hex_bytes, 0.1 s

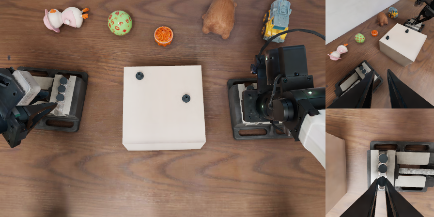R 210 627 185, -1 95 30, 100 0 4, 15. L -223 509 158, 60 62 50, 64 0 -77, 26. Camera 712, -1 96 27, 100 1 0

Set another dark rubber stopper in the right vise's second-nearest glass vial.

7F8800807800800800E1A800800800800800800B31
